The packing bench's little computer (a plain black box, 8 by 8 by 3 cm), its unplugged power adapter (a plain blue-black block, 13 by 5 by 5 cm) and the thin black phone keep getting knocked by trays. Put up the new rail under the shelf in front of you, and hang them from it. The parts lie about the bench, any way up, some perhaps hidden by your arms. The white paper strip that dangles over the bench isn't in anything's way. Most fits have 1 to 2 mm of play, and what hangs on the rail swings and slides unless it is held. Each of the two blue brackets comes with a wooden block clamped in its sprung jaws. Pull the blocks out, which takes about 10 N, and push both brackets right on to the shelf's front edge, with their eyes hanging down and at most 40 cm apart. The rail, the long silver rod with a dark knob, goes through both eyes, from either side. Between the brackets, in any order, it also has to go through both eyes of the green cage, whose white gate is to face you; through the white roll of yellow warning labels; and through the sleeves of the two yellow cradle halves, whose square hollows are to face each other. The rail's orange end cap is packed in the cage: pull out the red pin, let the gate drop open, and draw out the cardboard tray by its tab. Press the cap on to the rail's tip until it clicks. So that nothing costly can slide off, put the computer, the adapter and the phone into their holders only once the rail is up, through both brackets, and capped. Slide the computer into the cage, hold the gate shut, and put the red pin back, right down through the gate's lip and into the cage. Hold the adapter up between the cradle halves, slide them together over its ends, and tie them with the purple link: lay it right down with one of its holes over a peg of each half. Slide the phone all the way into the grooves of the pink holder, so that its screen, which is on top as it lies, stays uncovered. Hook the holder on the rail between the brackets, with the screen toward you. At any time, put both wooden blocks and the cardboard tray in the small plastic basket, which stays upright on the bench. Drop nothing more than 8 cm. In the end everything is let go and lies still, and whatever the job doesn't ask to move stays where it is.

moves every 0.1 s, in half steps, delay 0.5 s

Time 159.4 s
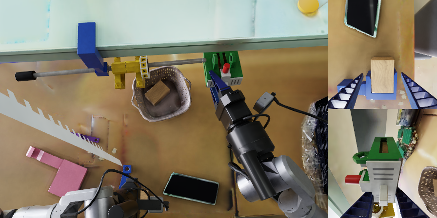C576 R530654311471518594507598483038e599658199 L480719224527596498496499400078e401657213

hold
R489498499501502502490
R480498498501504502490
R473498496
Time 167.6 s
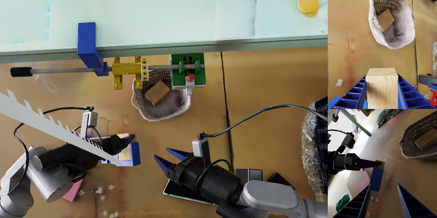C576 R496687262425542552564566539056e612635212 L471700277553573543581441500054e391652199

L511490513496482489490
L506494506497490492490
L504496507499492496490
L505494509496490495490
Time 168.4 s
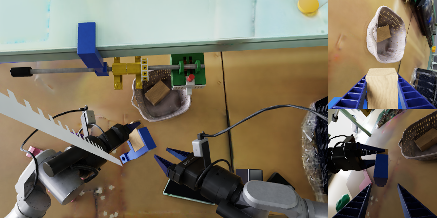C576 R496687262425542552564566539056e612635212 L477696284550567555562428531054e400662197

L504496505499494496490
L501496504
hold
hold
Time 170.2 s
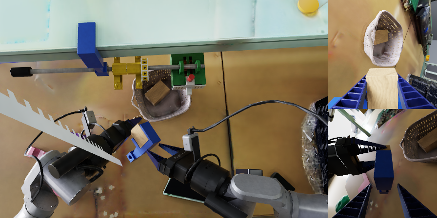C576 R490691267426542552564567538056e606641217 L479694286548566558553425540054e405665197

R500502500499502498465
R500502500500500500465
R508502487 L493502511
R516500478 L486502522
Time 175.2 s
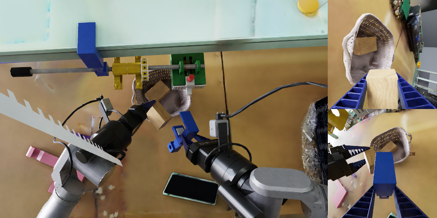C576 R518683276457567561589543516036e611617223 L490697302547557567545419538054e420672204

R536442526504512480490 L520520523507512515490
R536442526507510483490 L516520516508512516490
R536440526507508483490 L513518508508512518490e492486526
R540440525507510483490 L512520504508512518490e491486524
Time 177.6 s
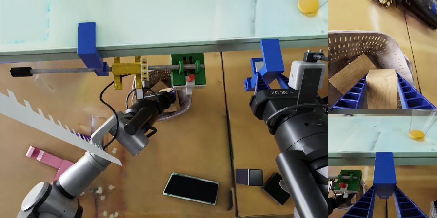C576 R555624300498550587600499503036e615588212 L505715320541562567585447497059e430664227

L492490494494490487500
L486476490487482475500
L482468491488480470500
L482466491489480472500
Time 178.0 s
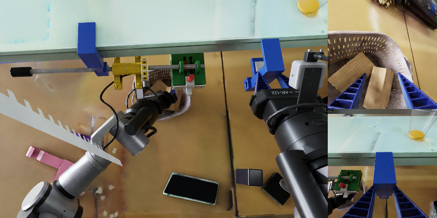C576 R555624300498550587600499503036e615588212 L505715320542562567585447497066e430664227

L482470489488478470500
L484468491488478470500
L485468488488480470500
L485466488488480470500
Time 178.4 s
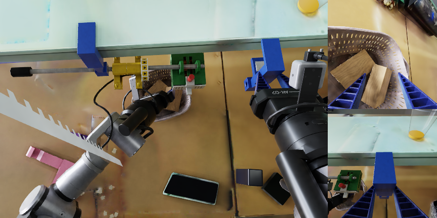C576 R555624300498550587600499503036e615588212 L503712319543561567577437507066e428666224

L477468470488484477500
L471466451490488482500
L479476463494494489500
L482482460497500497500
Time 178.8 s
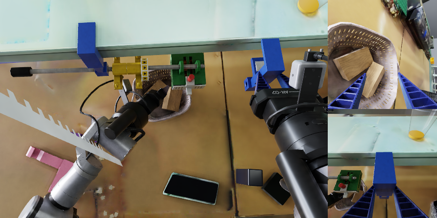C576 R555624300498550587600499503036e615588212 L499706317545558568560424525066e426669218

L475482445499504503500
L473482439499506503500
L483486455
L485488463499502503500
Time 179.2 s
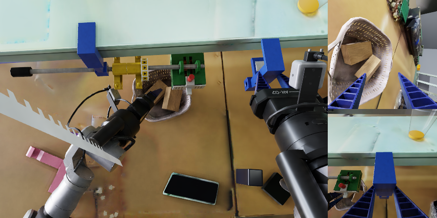C576 R555624300498550587600499503036e615588212 L494700310546556568544418537066e422671210

L485490463
L485488469501502502500
L487492475
L491492480499502503500
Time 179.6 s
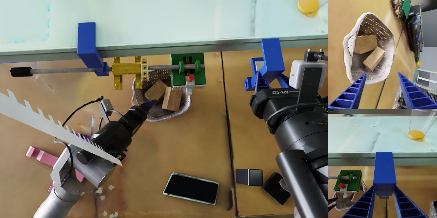C576 R555624300498550587600499503036e615588212 L490698301548558566545419538066e417671204

L494494483
L496492489
L494496489
L494496489
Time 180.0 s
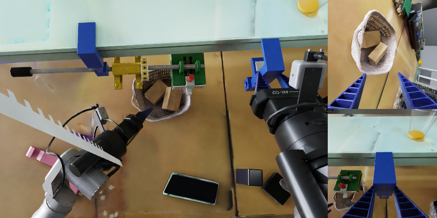C576 R555624300498550587600499503036e615588212 L487696293548559565547420538066e412670198

L497496491500502500500
L497496491
L495496491
L498496494
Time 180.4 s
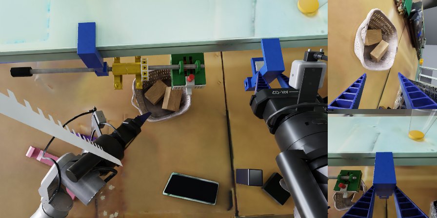C576 R555624300498550587600499503036e615588212 L486695290548560565548421538066e411669196

hold
hold
hold
hold
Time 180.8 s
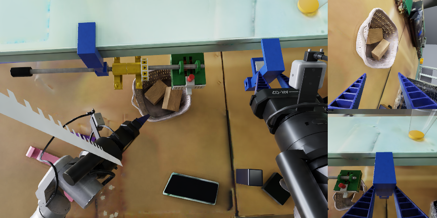C576 R555624300498550587600499503036e615588212 L485695288548560564548421538066e409669195

hold
hold
hold
R499502515503500501490
R500504532505498503490
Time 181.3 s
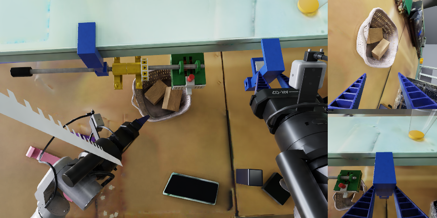C576 R555624300498550587600499503036e615588212 L485694287548560564548421538066e409669195

R499506536
R501506535
R499502534
R499500530
R500500525
R501500516
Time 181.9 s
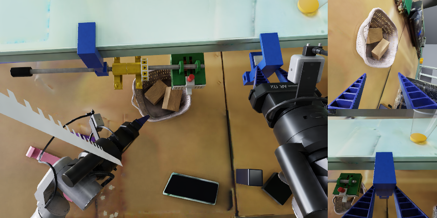C576 R555624304496548588600500504036e614589214 L485694287548560564548421538066e409669195

R503500514
R503500514
R501500515
R501500515
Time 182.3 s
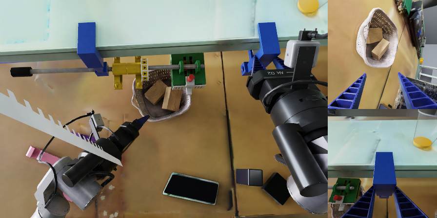C576 R555625310496548588600500504036e613591218 L485694287548560564548421538066e409669195

R503500514
R503500514
R501500510
R502500506
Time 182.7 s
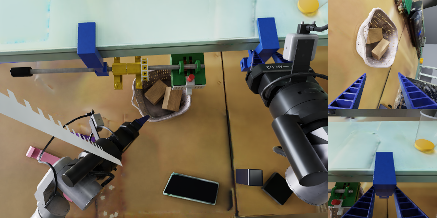C576 R554625313496548588600500504036e612592220 L485694287548560564548421538066e409669195

R501500504
R501500504
R501500504
hold
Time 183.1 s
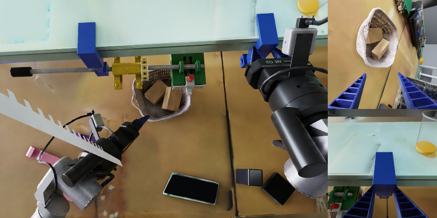C576 R554625316496548588600500504036e611593221 L485694287548560564548421538066e409669195

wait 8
R501500502
R499500498
R499500498500500500521
R500500500500500500521
R500500500500500500517
hold
hold
hold
hold
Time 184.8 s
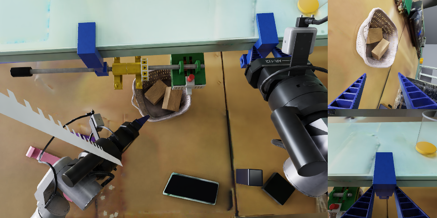C576 R554625316496548588600500504046e611593221 L485694287548560564548421538066e409669195

R489492472500502506500
R478484446497506511500
R475480445499504509500
R460496461499508517484
R444514470497512524484
R449514479497508518491
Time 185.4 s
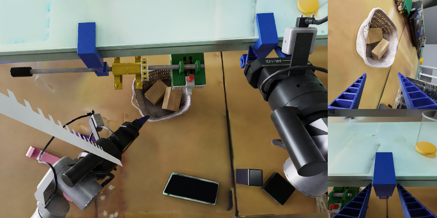C576 R554625315496548588600501503055e611593221 L485694287548560564548421538066e409669195

R451514480498510520486
R442518477496512527486
R456516483497506518493
R463514489498508520500e478524528
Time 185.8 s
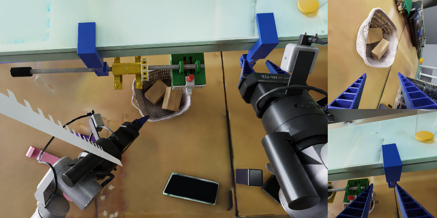C576 R547623306496549587599514496044e610591222 L485694287548560564548421538066e409669195

R454520488497512530500e473530534
R448522490499510534500
R456520496499508534500
R464522499499506534500
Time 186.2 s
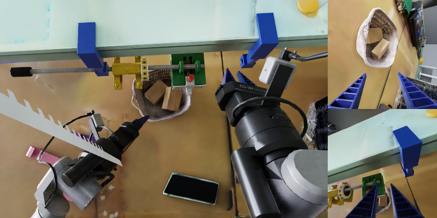C576 R536627302495550586595530488027e604595231 L485694287548560564548421538066e409669195

R467518503499506536500
R469518502499508536500
R470520504499508536500
R465522503499506536500
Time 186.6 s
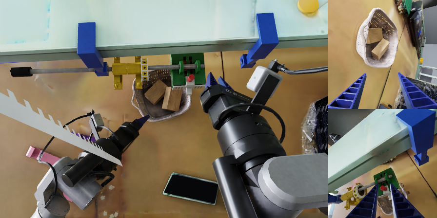C576 R527630301490549587584551481027e600600237 L485694287548560564548421538066e409669195

R463524504499508536500
R461528504497508535500
R461532504494508534500
R462532506495512535500e468576504
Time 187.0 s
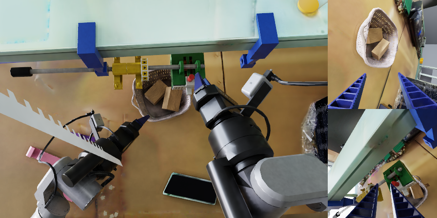C576 R520633302483545588566572477027e599608238 L485694287548560564548421538066e409669195

R458534506495512535500e461582503
R462534506494510532500
R468530506494508525500
R474524504496508520500
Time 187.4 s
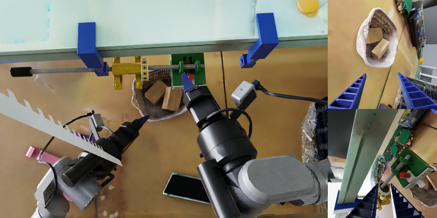C576 R512637303476539589542587473027e596619239 L485694287548560564548421538066e409669195

R485516501497504511500
R489516499497504509500
R489512504497504511500
R488514502497504509500
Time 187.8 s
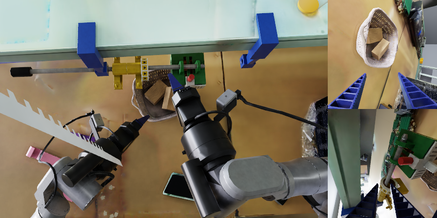C576 R503642305474535590518593469027e589633240 L485694287548560564548421538066e409669195

R492510503499504509500
R492510501498502507500
R492512501498502507500
R490510501498504507500e485522494
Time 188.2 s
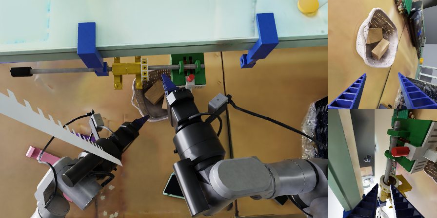C576 R499645305473534590507594467027e585638239 L485694287548560564548421538066e409669195

R492510501498504507500
R498506501
R503504501
hold
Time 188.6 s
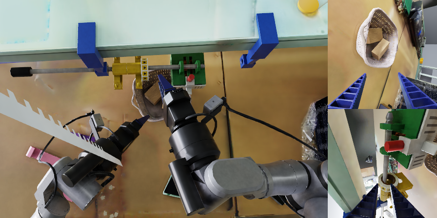C576 R497646306473532591500594466027e583642239 L485694287548560564548421538066e409669195

hold
R492510528
R484520554497500499500
R492514539
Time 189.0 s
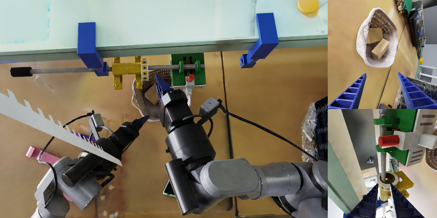C576 R495648306473532591496594466027e581645238 L485694287548560564548421538066e409669195

R496508531
R489510535
R494510527500502500473
R499504509500502500473e493508498
R500502500498500501488
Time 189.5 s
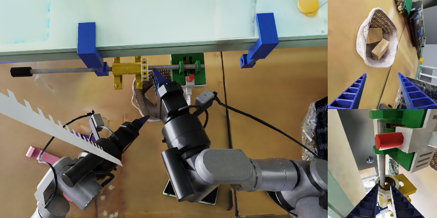C576 R493650312473533591497594465027e579644239 L485694287548560564548421538066e409669195

R499502498498500501489
R499502498499500498489
R500502500500500500489
R502498499499500498490
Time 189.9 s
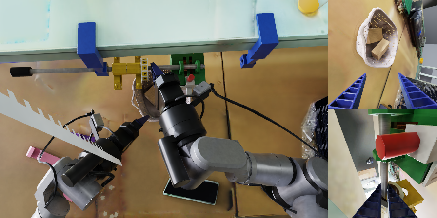C576 R492651317474532591496594466012e577644240 L485694287548560564548421538066e409669195

R502496499500500494490
R502494499501498491490
R500494500502498493490
hold
hold
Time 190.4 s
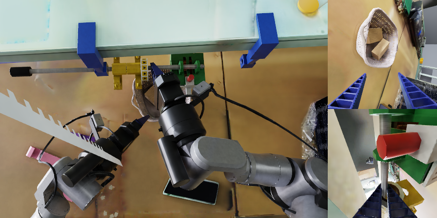C576 R492651317474533591496594465012e577645240 L485694287548560564548421538066e409669195

R510500499
R521500499
R525500500
R525500500
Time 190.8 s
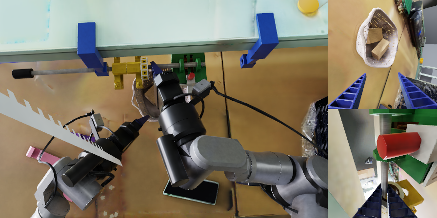C576 R492650318475533591501594466012e577643241 L485694287548560564548421538066e409669195

R534500501
R543500503e533506479
R545500502e532508477
R540500501
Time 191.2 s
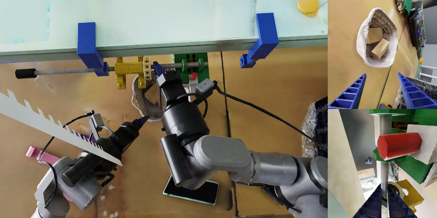C576 R495650318475533591501594466012e579642240 L485694287548560564548421538066e409669195

R534498501
R520498502
R517498501
R517498501
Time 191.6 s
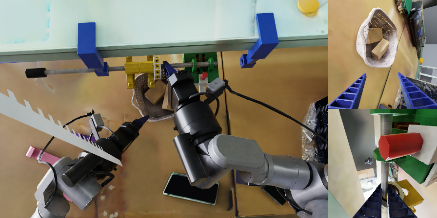C576 R502650318474533591502594466012e585642237 L485694287548560564548421538066e409669195

R518496503
R515496501
R515496501
R515496501
